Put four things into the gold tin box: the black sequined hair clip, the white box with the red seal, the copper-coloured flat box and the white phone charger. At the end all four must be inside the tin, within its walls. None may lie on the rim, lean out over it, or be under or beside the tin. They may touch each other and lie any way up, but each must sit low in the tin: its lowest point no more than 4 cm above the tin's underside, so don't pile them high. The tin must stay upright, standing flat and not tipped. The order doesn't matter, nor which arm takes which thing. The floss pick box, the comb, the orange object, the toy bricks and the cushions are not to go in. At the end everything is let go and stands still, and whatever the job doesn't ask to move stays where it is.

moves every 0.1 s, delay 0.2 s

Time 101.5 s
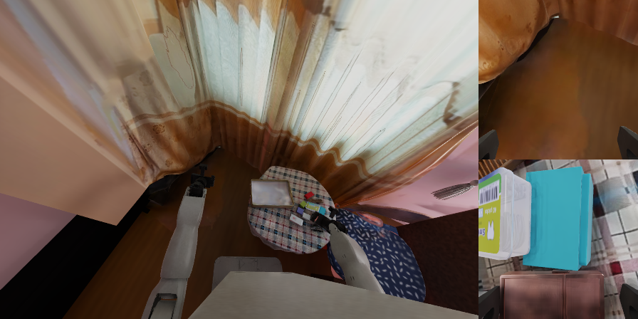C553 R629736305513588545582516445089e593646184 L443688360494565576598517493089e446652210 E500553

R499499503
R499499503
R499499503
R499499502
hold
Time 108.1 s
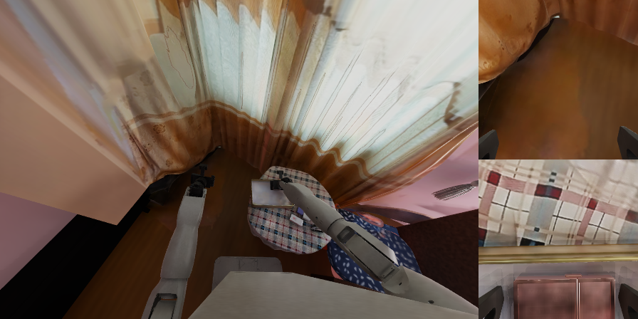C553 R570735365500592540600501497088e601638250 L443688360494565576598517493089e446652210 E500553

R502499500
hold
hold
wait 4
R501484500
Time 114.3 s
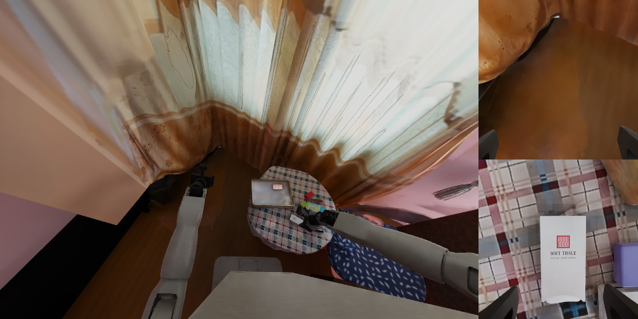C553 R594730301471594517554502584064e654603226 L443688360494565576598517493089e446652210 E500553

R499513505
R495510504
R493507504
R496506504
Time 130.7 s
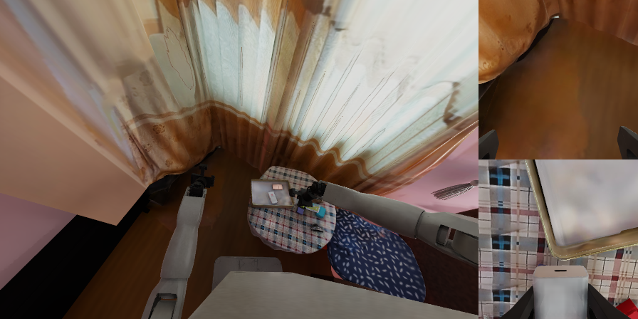C553 R592715327482598502524502597037e649598251 L443688360494565576598517493089e446652210 E500553

R477502524500494500490
R475504529500493499490
R476499520501495501490
R480508516501495501490
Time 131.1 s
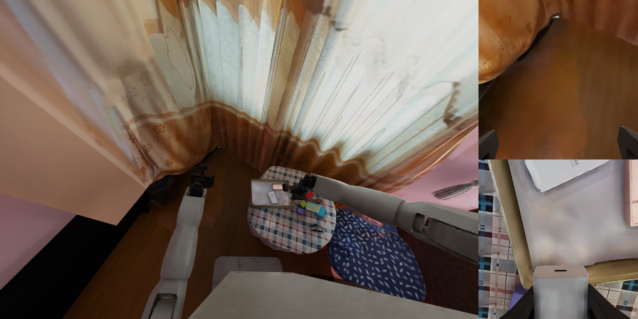C553 R584716336483599501517502599037e642601259 L443688360494565576598517493089e446652210 E500553

R487522514500493500490
R490529515500493499490
R486516509500495501490e479515507
R489513503e485514501
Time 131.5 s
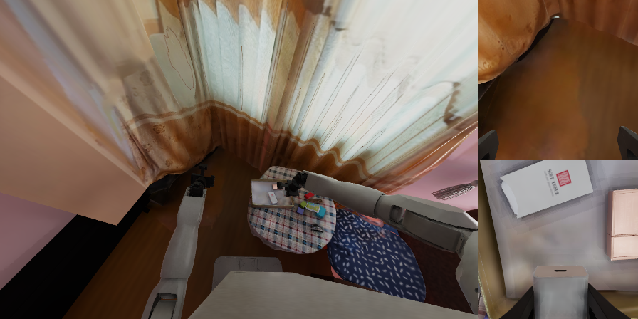C553 R579722343483599501509500600037e634605266 L443688360494565576598517493089e446652210 E500553

R495516500
R502521496
R501518496
R498512499
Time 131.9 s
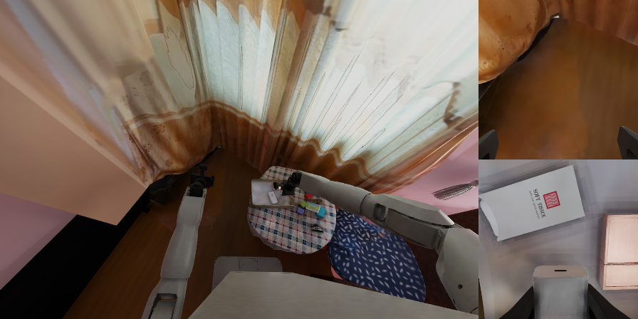C553 R575727346482598501506500600037e627610268 L443688360494565576598517493089e446652210 E500553

R496508501
R496506501
R498506501
R499507500
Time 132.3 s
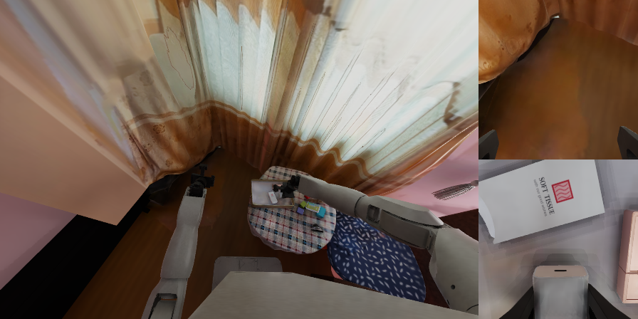C553 R575733345482598500505501600037e624613268 L443688360494565576598517493089e446652210 E500553

R499508500
R498504500500499500518
R498501500500499500518
R498499501500499500516
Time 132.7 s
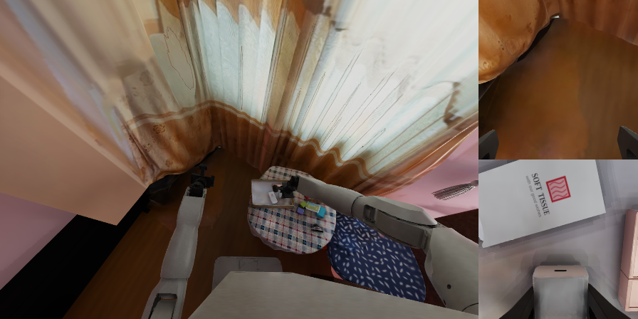C553 R575735345482598501505500600037e622614268 L443688360494565576598517493089e446652210 E500553

R499499501
hold
R498499501
hold
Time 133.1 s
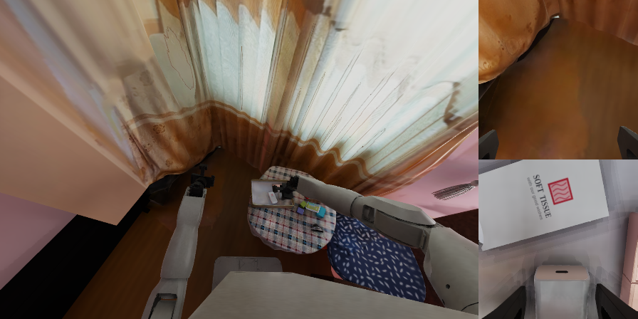C553 R575736345483598500505500600052e622614268 L443688360494565576598517493089e446652210 E500553

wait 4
R500484500
R500469500
R508454497500501501500
R519447494501502502500
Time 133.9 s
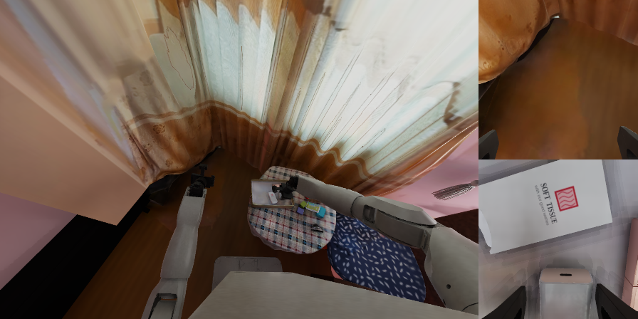C553 R573734344482598499504502600052e624613268 L443688360494565576598517493089e446652210 E500553

R529461486501502502516
R534478478501502501516
R532488475500502501508
R529495470499502502500
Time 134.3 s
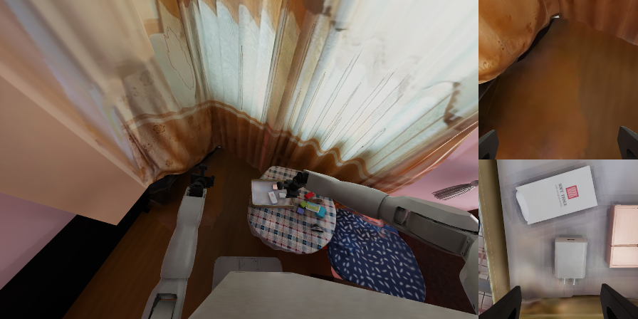C553 R578716341479598501504500600064e637604262 L443688360494565576598517493089e446652210 E500553

R528498471e523493470
R528499471500502502500e522492471
R529500468
R531500467499501501500
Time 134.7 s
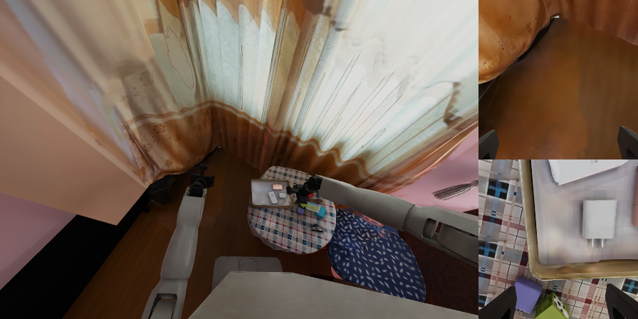C553 R589714331477597502506500600068e647599253 L443688360494565576598517493089e446652210 E500553

R530498471500501502500
R529498472500502502500
R530498471500502502500
R529498471
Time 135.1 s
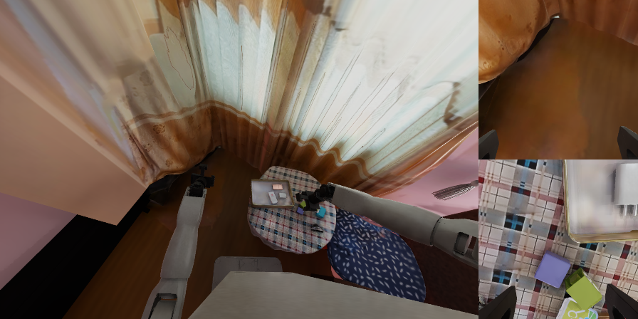C553 R599713320474597502507500600068e654594243 L443688360494565576598517493089e446652210 E500553

R530498471499502502500
R529497471
R529498471500502502500
R529498471
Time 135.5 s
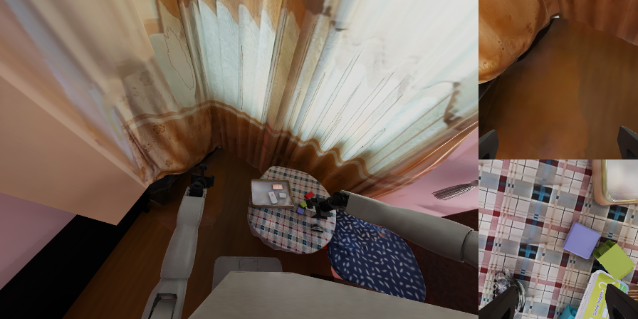C553 R609713309471596502509501600068e660588234 L443688360494565576598517493089e446652210 E500553

R529498470500502501500
R528497471500502502500
R518498482
R515504484
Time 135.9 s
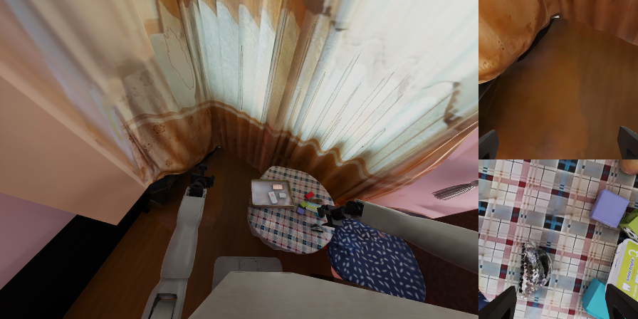C553 R619712298469595503511500599068e665582227 L443688360494565576598517493089e446652210 E500553

R511508485500501501500
R511509484
R512508484500501501500
R512506488
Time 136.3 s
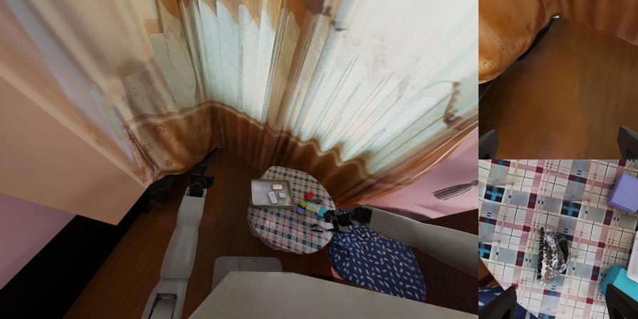C553 R624713292467594503511501599068e666580223 L443688360494565576598517493089e446652210 E500553

R508503494
R503504498
R499505500
R499507500
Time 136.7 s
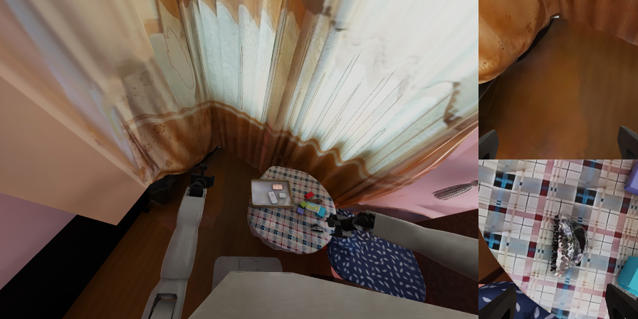C553 R627716288466594503511501599068e666579222 L443688360494565576598517493089e446652210 E500553

R496508500
R495508500e497509498
R496507500e497509498
R498506495
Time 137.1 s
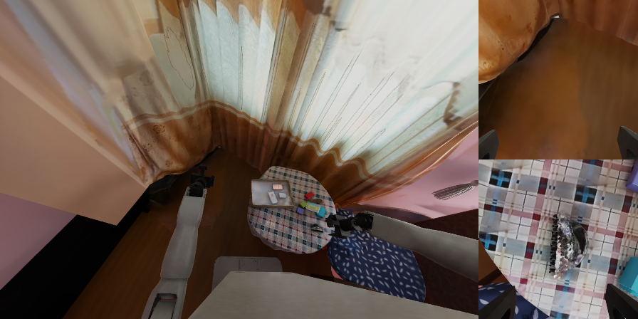C553 R627718288466594504512500599068e666581222 L443688360494565576598517493089e446652210 E500553

R500505492
R502501497
hold
hold
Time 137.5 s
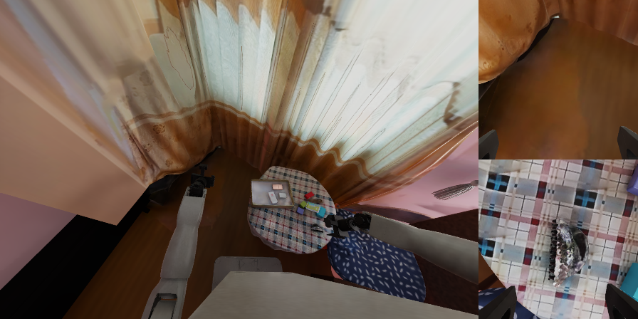C553 R625720288466594504512500599068e665583222 L443688360494565576598517493089e446652210 E500553

hold
R497514503500502500500
R493525507500503500500
R488528508500503501500
R488517504
R491513502
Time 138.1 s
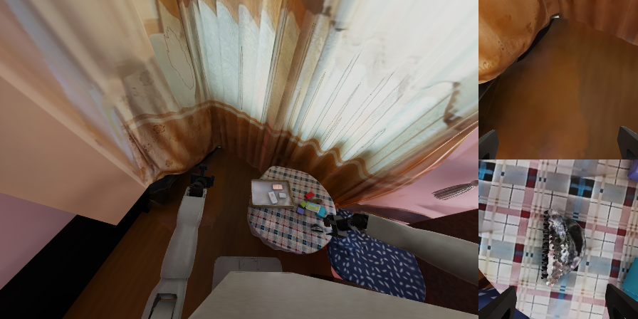C553 R627726290467594505515500599068e663587223 L443688360494565576598517493089e446652210 E500553

R495513502
R497514502
R493512501
R492509501500501501500
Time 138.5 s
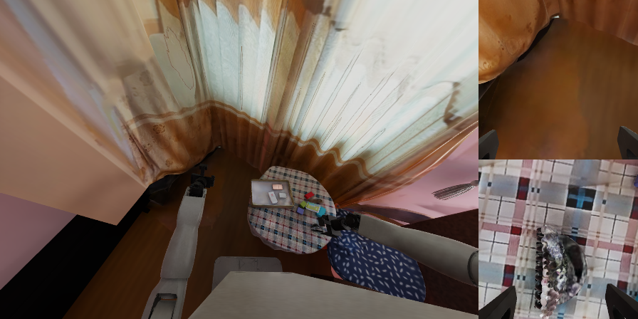C553 R624731291467594505516501599068e660592226 L443688360494565576598517493089e446652210 E500553

R494508501
R497507501
R497507501
R496508501
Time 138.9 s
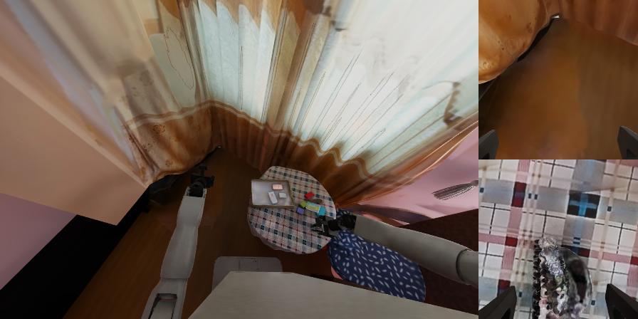C553 R622735291466594505516501599068e659595227 L443688360494565576598517493089e446652210 E500553

R496505500
R497502500
hold
hold
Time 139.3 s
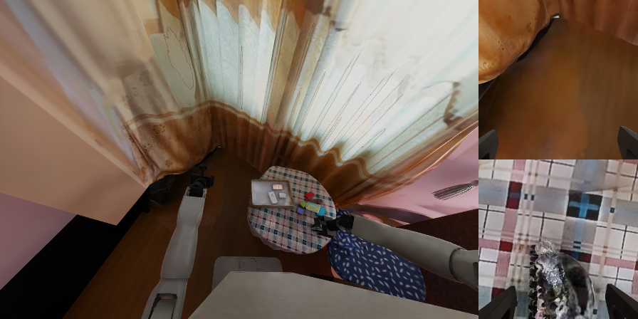C553 R621737291466594505516501599068e657597228 L443688360494565576598517493089e446652210 E500553

hold
R499500500501500500460
R499500500500500500460
R500500499500500500460
R499500499500500500460
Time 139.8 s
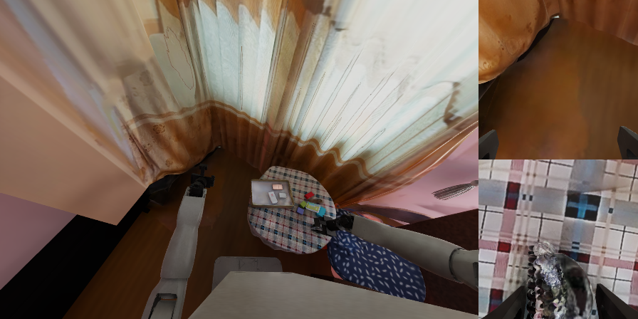C553 R621737292466594505517500599048e657597228 L443688360494565576598517493089e446652210 E500553

R499500499500500500460
R500500499500500500460
hold
hold
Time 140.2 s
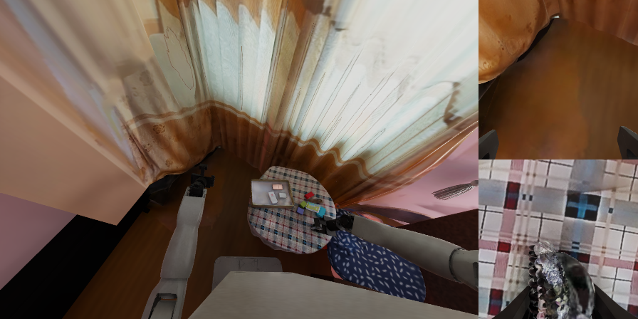C553 R621737292466594506517500599043e658597227 L443688360494565576598517493089e446652210 E500553

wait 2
R500487499
R500474499
R500456502
R502445505
R486448519501499499490
R472459528
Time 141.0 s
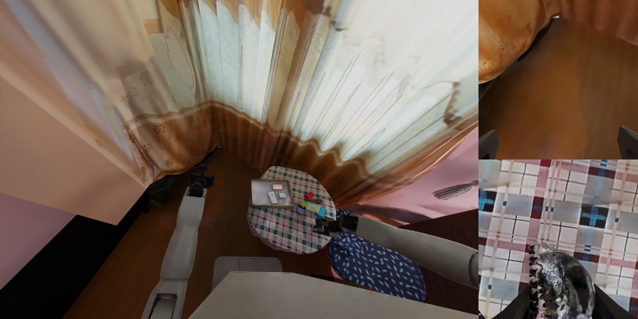C553 R619727289466594504516502599043e661591225 L443688360494565576598517493089e446652210 E500553

R461479529501498501490
R457491524500497502490
R461497523
R477498515
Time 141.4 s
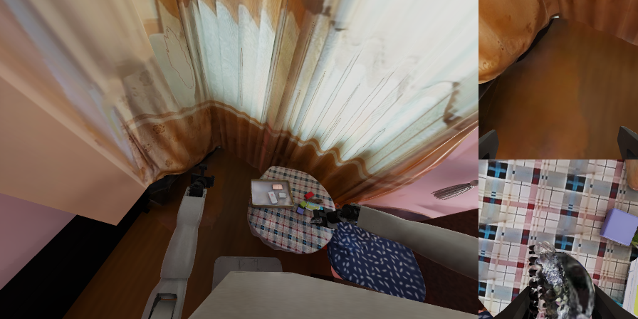C553 R609714298466594504515501599043e663586226 L443688360494565576598517493089e446652210 E500553

R478498516e492514507
R475498519500499500490e489516510
R467499521
R474502509
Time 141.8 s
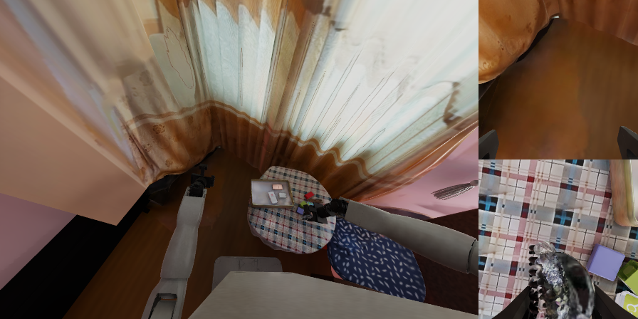C553 R600713305466594504514501599043e660591231 L443688360494565576598517493089e446652210 E500553

R475499513500498500490
R475497519
R470497525
R474497518
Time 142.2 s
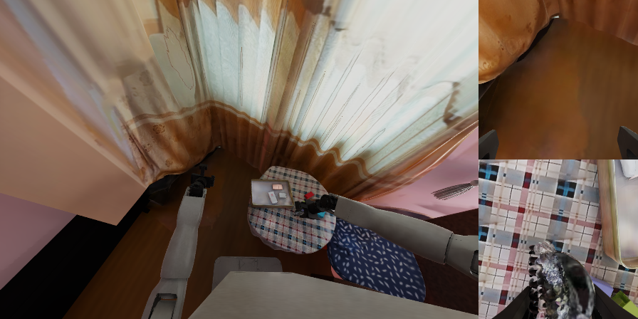C553 R590714309466594502512502599043e656597235 L443688360494565576598517493089e446652210 E500553

R475497517501498501490
R474497519
R470497525
R474496517
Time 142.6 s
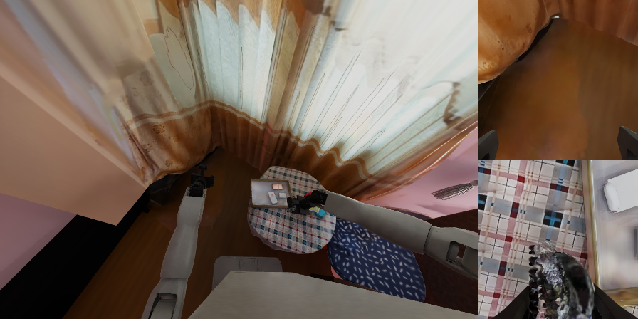C553 R580714315466594502511502599043e651602241 L443688360494565576598517493089e446652210 E500553

R473496516500498501490
R474498519
R470497525e478516517
R474495517e484512511
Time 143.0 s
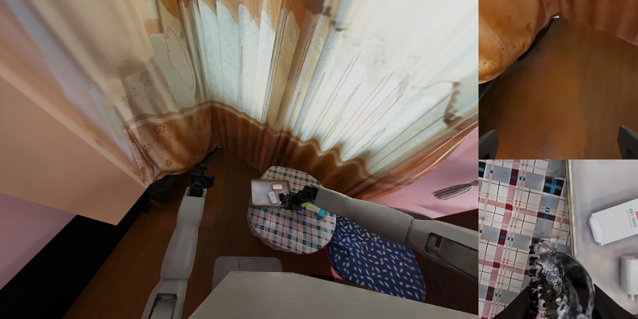C553 R570715321466594501509502600043e645606247 L443688360494565576598517493089e446652210 E500553

R473497514501498501490
R474501515
R470500521
R474495517
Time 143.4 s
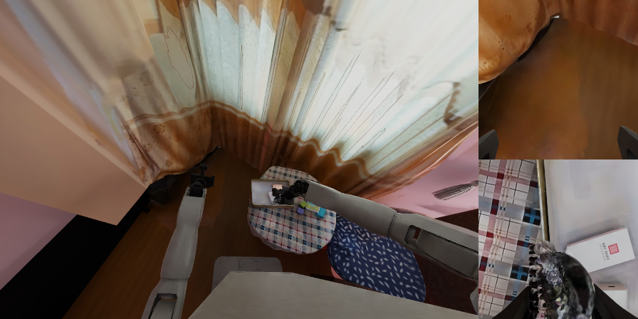C553 R561714328466594502508501600043e639610252 L443688360494565576598517493089e446652210 E500553

R474494519501499501490
R474498520500499500490
R470500524
R474496517
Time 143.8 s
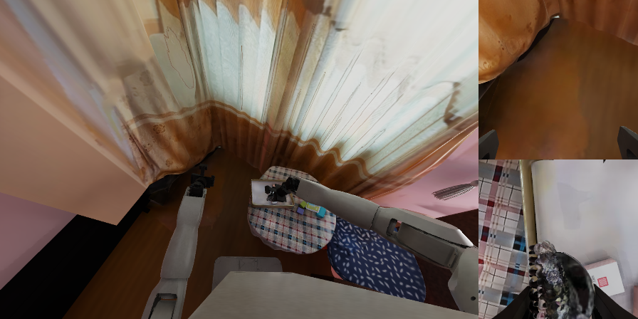C553 R551715334465594501507501600043e631614258 L443688360494565576598517493089e446652210 E500553

R476505512500498501490
R480518512
R482523515500499499490
R481512509
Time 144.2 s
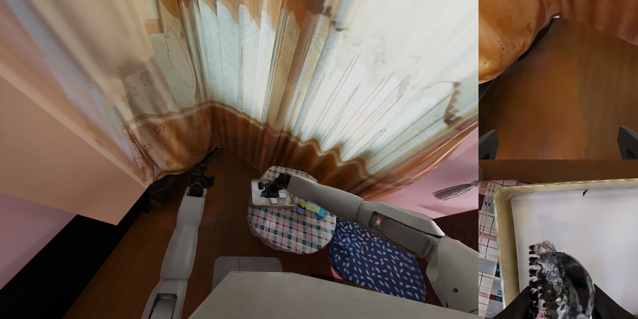C553 R542717340465594501506501600043e623617264 L443688360494565576598517493089e446652210 E500553

R487510506e483509502
R495512506
R501516504
R501516499
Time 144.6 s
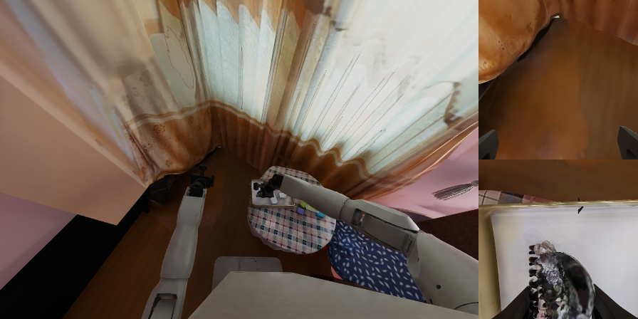C553 R536723344465594501504500600043e614621267 L443688360494565576598517493089e446652210 E500553

R498513498
R495508500
R496505502
R498505503
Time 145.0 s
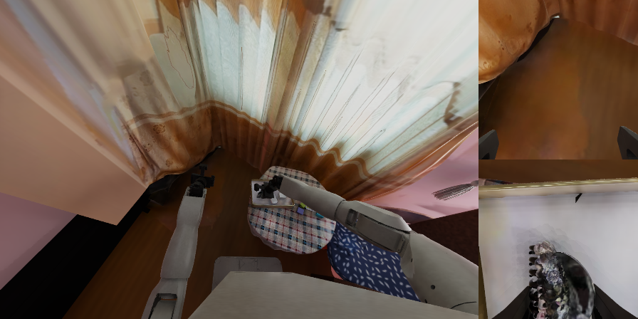C553 R538729344466594501505501600043e611623266 L443688360494565576598517493089e446652210 E500553

R499507502
R499507501
R498504500500499500520
R498501500500499500520
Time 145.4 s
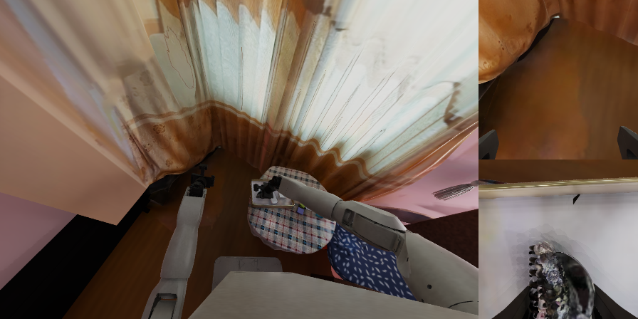C553 R537732344466594501505501600043e609624267 L443688360494565576598517493089e446652210 E500553

R499499501500500500518
R500499502
R500498502
R500499502
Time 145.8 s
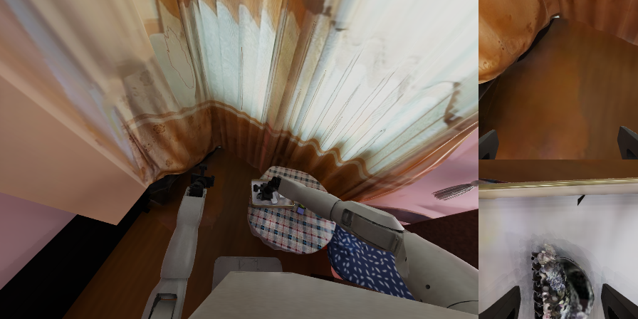C553 R537733344466594501505501600061e608624267 L443688360494565576598517493089e446652210 E500553

R499499502
R499498502
R499498502
R499498501
R499498502
R500498502
R499498502
R499498502
R499498501
R499498502
R500498502
R500498502
R499498502
R499498501
R499498502
R500498502
R500498502
R499498502
R499498502
R499498502
R499498501
R499498501
R499499501
hold
R500499501
R499498501
R500484501
R501470501
R508455501
R516447506
R525444509
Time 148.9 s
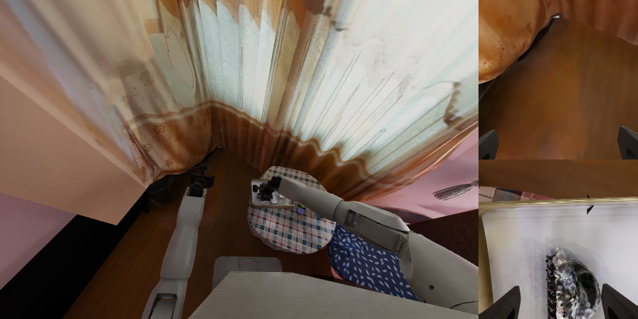C553 R536727341466594499503502600061e612623266 L443688360494565576598517493089e446652210 E500553

R528446507
R520468503
R510488502
R501498501
